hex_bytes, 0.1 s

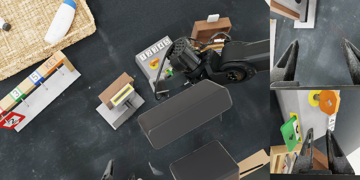R 103 710 239, -34 81 48, -40 -58 71, 23. L -33 671 -63, 12 65 75, 69 48 -53, 67. Camera 817, 0 98 21, 100 0 0

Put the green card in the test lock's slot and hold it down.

80079C79D7477F27EFBE9800800800800800800474
